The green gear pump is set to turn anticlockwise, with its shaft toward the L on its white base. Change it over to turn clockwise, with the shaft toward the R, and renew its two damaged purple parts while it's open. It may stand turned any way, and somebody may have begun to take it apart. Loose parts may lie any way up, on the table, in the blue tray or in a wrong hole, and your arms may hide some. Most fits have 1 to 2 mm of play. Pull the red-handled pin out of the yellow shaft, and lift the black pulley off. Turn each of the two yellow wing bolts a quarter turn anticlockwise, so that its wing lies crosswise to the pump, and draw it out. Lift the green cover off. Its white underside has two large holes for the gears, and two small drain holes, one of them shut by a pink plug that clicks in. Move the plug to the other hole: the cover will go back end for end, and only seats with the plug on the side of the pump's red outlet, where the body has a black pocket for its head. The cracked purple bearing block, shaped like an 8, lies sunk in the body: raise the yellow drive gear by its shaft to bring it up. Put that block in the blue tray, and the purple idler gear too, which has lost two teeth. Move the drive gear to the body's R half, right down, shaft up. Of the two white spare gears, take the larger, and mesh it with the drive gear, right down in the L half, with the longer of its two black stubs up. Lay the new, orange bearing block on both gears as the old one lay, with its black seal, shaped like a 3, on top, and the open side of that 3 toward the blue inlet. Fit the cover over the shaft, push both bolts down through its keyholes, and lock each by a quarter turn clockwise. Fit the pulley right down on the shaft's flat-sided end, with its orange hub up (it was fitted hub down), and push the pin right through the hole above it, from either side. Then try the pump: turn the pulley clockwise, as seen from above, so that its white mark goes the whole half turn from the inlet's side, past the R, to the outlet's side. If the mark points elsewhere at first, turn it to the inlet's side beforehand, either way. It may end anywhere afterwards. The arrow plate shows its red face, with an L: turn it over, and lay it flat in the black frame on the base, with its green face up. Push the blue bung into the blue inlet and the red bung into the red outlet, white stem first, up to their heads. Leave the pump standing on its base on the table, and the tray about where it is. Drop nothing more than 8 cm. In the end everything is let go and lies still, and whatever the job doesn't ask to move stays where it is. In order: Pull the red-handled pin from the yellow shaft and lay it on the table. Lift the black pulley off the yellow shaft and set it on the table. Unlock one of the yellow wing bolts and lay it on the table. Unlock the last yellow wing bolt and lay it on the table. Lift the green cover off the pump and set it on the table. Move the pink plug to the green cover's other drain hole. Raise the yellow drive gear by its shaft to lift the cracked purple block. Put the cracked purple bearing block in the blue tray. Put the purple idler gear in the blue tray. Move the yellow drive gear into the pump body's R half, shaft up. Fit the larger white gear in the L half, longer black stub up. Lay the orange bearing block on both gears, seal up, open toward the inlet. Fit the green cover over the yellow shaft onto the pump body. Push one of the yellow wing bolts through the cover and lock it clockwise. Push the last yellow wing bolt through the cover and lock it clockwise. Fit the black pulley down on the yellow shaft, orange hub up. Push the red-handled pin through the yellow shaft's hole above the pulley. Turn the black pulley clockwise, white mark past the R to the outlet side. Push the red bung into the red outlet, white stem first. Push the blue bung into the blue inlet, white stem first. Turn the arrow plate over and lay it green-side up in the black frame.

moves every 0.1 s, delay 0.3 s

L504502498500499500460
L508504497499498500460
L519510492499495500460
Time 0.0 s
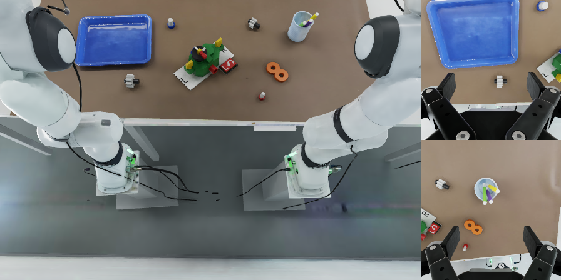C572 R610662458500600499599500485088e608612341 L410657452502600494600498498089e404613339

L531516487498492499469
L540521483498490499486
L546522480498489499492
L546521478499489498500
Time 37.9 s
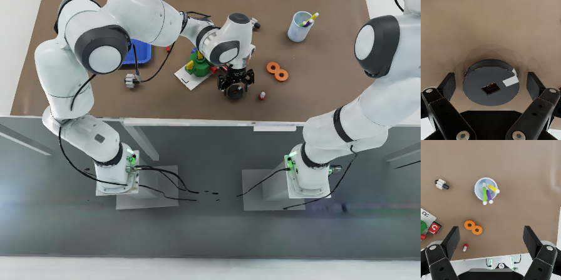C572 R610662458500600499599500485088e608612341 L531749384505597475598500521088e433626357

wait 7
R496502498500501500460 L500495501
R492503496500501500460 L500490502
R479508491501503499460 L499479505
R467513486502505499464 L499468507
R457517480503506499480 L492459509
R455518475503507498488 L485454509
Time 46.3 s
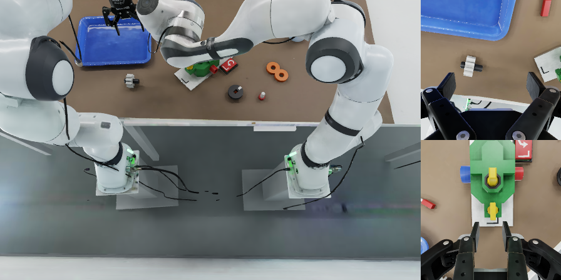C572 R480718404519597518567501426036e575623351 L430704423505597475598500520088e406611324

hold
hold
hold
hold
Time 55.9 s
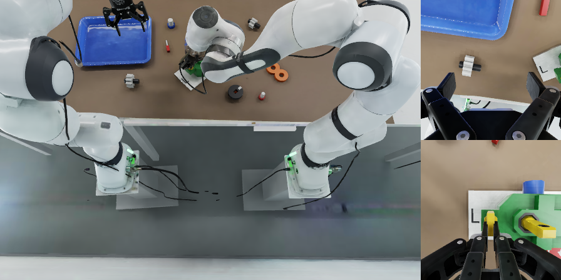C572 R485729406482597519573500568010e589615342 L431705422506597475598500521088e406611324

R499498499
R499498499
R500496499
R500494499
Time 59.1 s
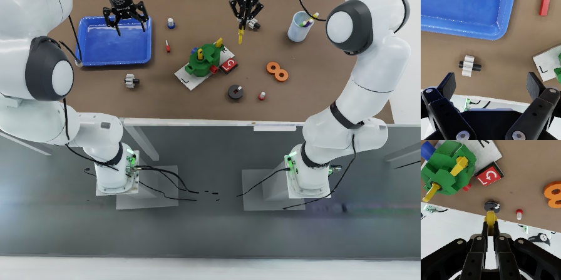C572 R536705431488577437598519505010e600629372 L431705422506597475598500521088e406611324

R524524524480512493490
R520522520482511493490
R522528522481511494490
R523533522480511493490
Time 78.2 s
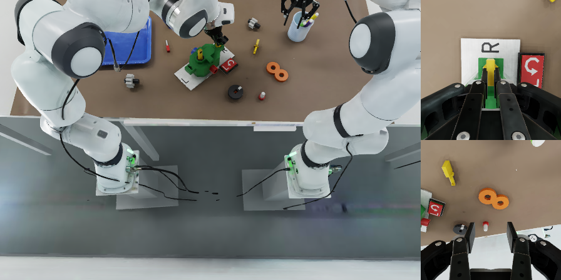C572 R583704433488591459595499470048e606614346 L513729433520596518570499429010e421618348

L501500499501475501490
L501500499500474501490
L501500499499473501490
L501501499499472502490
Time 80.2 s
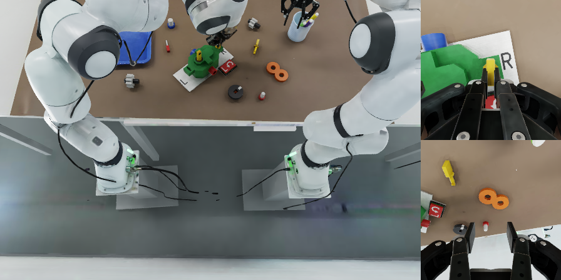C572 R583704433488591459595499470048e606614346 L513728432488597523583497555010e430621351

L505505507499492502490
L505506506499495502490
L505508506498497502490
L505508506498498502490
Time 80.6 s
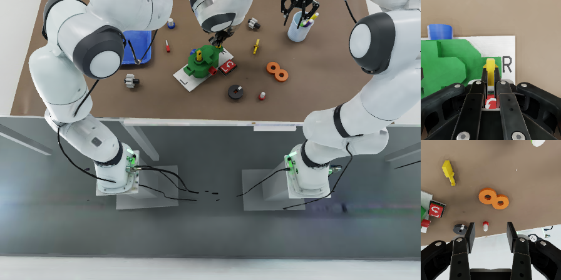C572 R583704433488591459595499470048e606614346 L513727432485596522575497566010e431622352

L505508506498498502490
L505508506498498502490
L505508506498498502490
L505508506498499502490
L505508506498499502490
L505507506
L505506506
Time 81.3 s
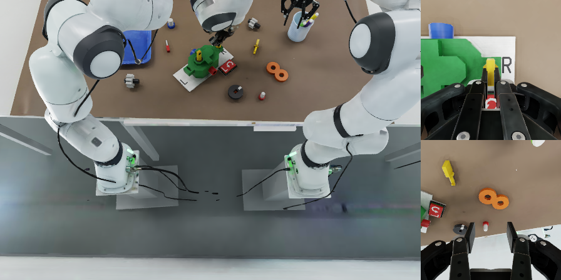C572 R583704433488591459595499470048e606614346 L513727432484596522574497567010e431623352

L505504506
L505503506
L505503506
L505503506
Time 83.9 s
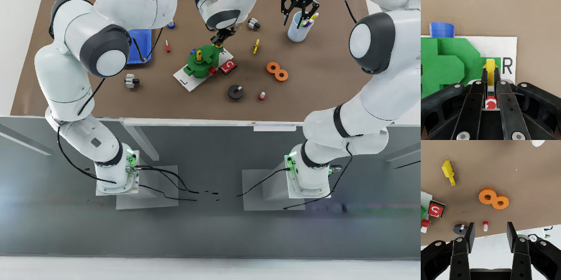C572 R583704433488591459595499470048e606614346 L514726433480596519572501569010e433624354

L481470504497494484490
L474480507496492480490
L466492505495491479490
L461501501495490479490
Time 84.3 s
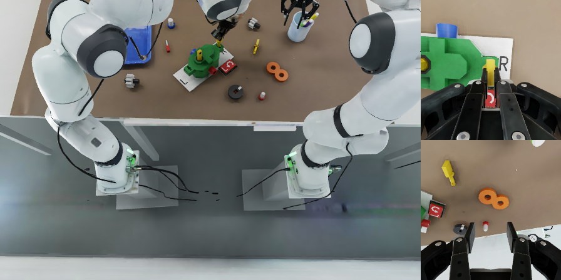C572 R583704433488591459595499470048e606614346 L515718435487598516568497573010e431623353

L461504498495489479490
L463505495495489479490
L464504494495489479490
L464504494496489479490
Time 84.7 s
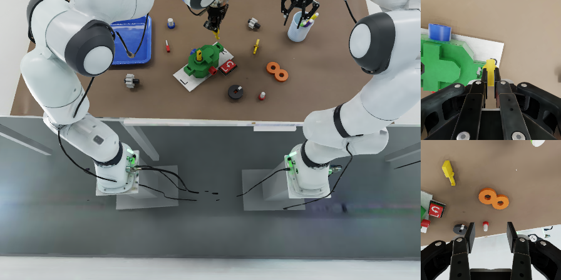C572 R583704433488591459595499470048e606614346 L508717441508599509556488582010e424619351

L464504494496489479490
L464505495496489479490
L464506495496488480490
L465506496497488480490
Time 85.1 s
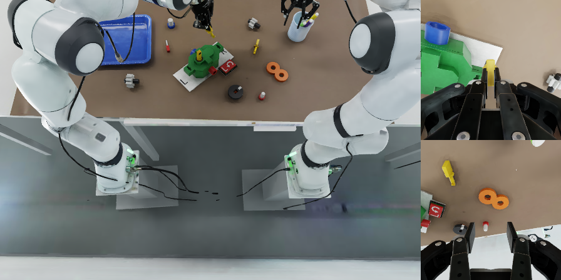C572 R583704433488591459595499470048e606614346 L501719445531595504541483590010e419617349

L466507496497488480490
L467507495497488480490
L467508496496488481490
L467508496496488481490
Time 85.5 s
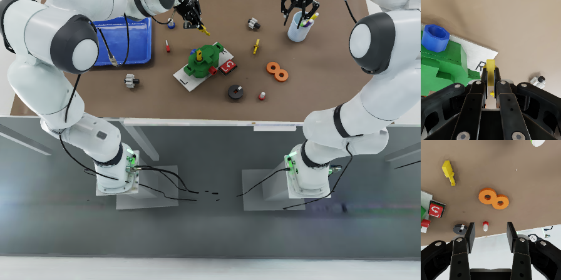C572 R583704433488591459595499470048e606614346 L494722448552586503523482596010e415616348

L469509496496488480490
L471510496495488479490
L472513497495489479490
L473516499495489479490
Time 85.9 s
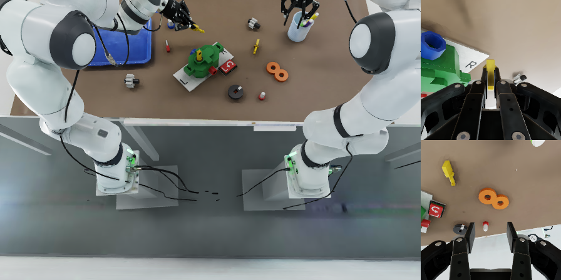C572 R583704433488591459595499470048e606614346 L487724451566574507507484598010e413616349

L474518501495489479490
L475519501495489479490
L480524500495490482490
L484526498496492486490
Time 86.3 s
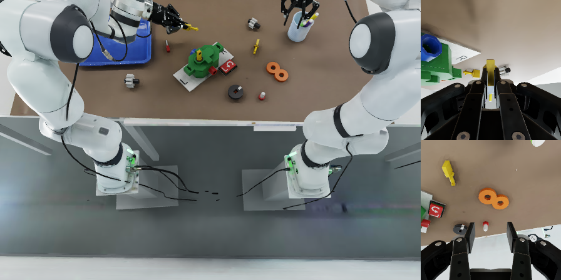C572 R583704433488591459595499470048e606614346 L477728455582556514489491599010e410618353

L491521495498495491490
L497518493500498495490
L500514492501499497490
L501512492
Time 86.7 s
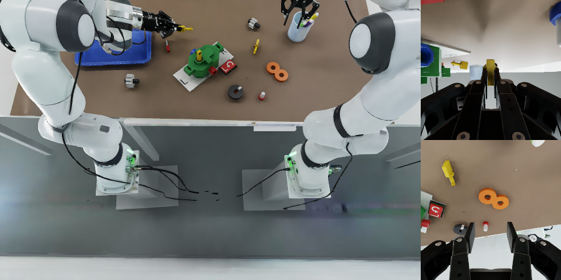C572 R583704433488591459595499470048e606614346 L471735457588544519479500598010e409621360

L501509493
L501508493
L501508494
L501506494
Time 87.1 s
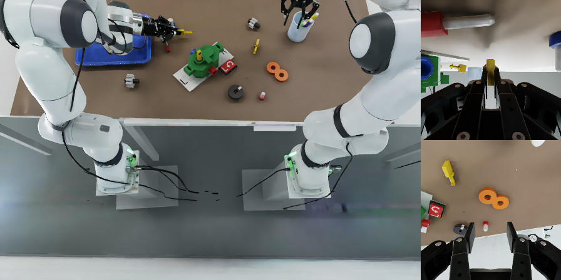C572 R583704433488591459595499470048e606614346 L471740457588543520478500597010e409623364

L501506494
L501506494
L501505494
L501505494
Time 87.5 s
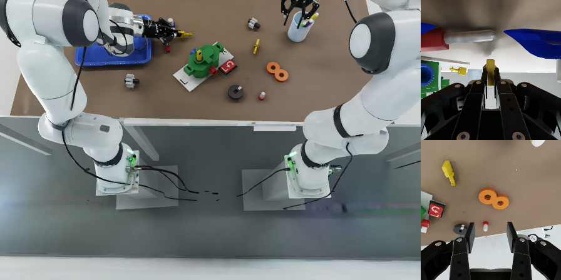C572 R583704433488591459595499470048e606614346 L471742457588543520478500597010e409624365

L501503494
L501501494
L501499494
L501499494
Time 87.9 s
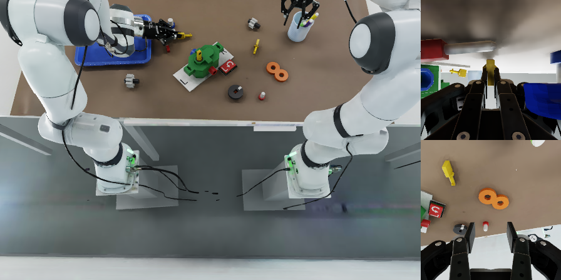C572 R583704433488591459595499470048e606614346 L471744457588543520478500597010e409624366

L501499494
L501500493
L501500493
L501500493
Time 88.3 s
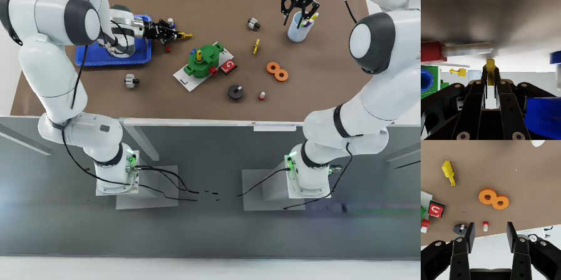C572 R583704433488591459595499470048e606614346 L471744457588542521478499597010e409625367

L501500493
L501500493
L500499495
L500499496
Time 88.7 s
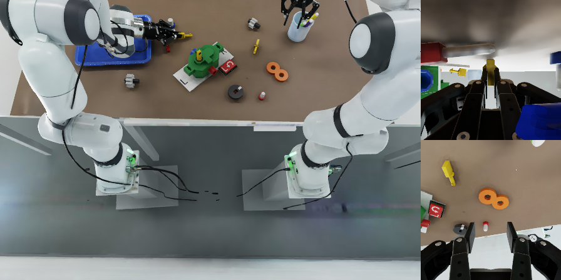C572 R583704433488591459595499470048e606614346 L471744457588542521478499597010e409625367

L500499497
L500499497
L500499497
L500499497
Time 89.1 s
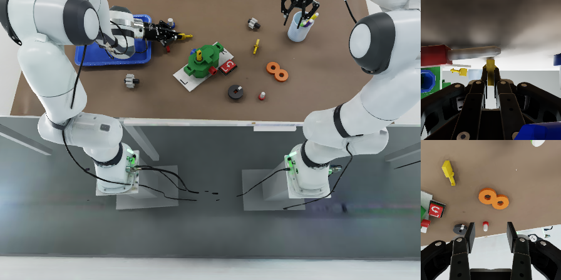C572 R583704433488591459595499470048e606614346 L471744456589541521478499597010e409625367

L500499497
L500499497
L500499497
L500499497
L500499497
L499499497500500501538
L499499498500500501538
L499499499500500501538
L499498501500500500525
L499496503500500500512
L499496503
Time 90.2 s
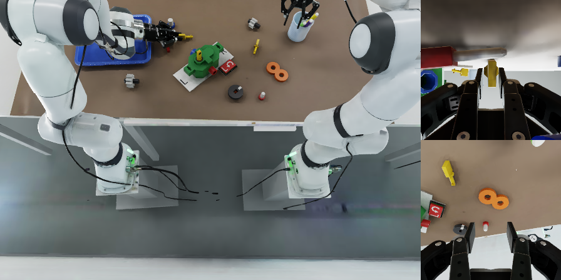C572 R583704433488591459595499470048e606614346 L472744455589541520478500598030e409625366

L499496503
L499496503
L499496503
L499496503
L499496503
L499496503
L499497503
L499498502
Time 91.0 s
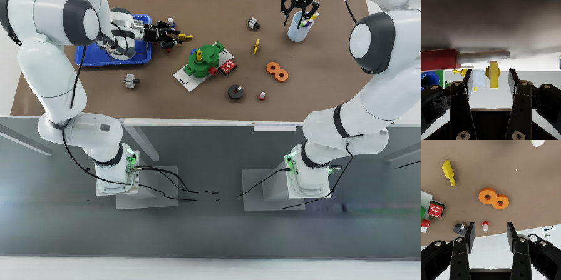C572 R583704433488591459595499470048e606614346 L472744454589541520478500598048e409624366

hold
hold
hold
hold
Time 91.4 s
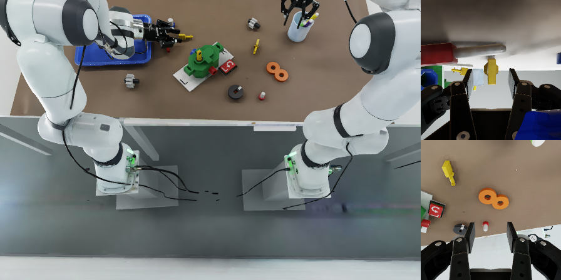C572 R583704433488591459595499470048e606614346 L471743455589541521478499597048e408624366

R495501499500501500517 L497499500
R489502498500502500517 L493497499
R475504496501505500517 L484493497
R462505494502507499500 L477489494
R464505495502507500500 L479490493
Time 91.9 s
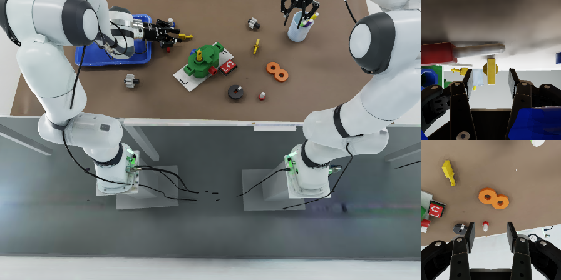C572 R583705433488590459595499470061e606614346 L471743455589541521477499597048e408624366

R460505493503508500500 L476487488498500502500
R457505493503509500500 L475485483498501503500
R452506492503510500500 L473482480497501504500
R461504493503508500500 L478484482497500503500
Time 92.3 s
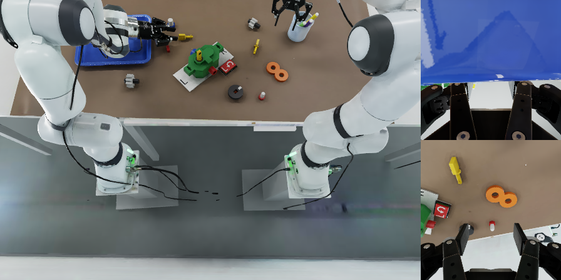C572 R575706432488591460594498466065e605613345 L466741456589541521477498597048e406623364

R459504493503509500500 L479480479497500507500
R457504493503510500500 L480478474496500511500
R452505492503511500500 L479475471495500515500
R460504493502509500500 L482478476496499513500
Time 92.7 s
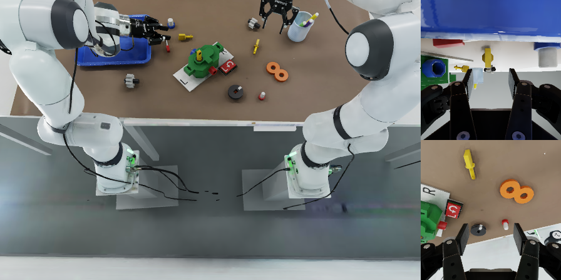C572 R563708430487592463592497460065e603613343 L459737453587544521478498598048e405620358

R459505493502509500500 L482477475496498513500
R457505494503510501500 L482478473496498514500
R451505493503511501500 L480478471496499516500
R459504494502509501500 L485481476497499513500
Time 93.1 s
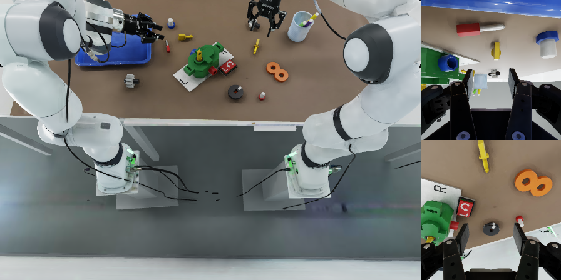C572 R550709427486593467588496453065e601613342 L452729447581555518479499598048e404615345

R458504493502509501500 L485479476497499514500
R456504494502509501500 L484480475497498515500
R450505494502510501500 L481478473496498517500
R458505495501509501500 L485481478498498513500
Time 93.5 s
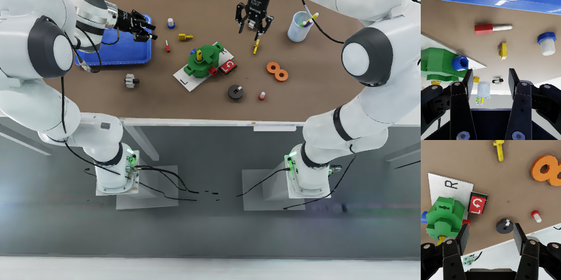C572 R539711425485594470584497447065e599613341 L446722441573566516479500598048e403612332

R455506495501509501500 L484479478498498513500
R453508496501509501500 L481480476498498514500
R447510496501510501500 L479478474496499516500
R455509498500508501500 L484481477497499512500
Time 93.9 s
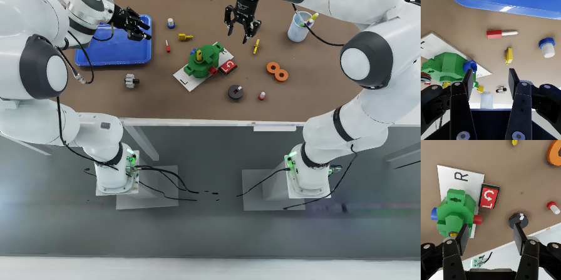C572 R528711422484595475580497441065e597613341 L442716435563576514479500598048e403611320

R455509499500508501500 L486482479497499510500
R454508501501509500500 L487485480498499510500
R452507502501509500500 L487487481497499510500
R455506503501507500500 L490489483498499509500
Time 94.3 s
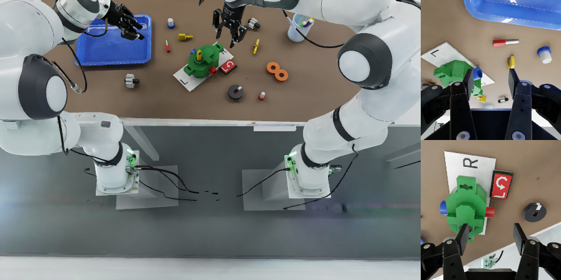C572 R517713419483596477576498435065e595613342 L437710431553584512479499598048e404612311

R460507503500506500500 L493491486498499507500
R466509505500505501500 L494493489498499505500
R470510506500505501500 L495496491498499504500
R473510507500504501500 L496497492499499503500
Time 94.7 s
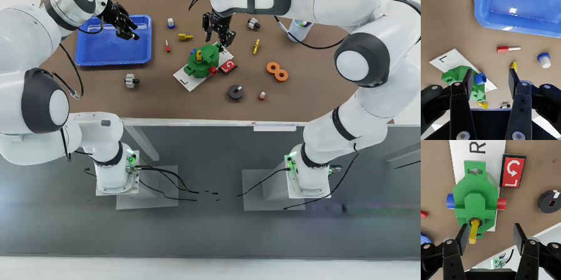C572 R506715417482596481571499430065e593615344 L433706426545589511479499598048e406613304

R476508506500504501500 L497497493499500503500
R477506506500503501500 L497497493499500503500
R481507506 L498498494499499503500
R483508506 L498498495
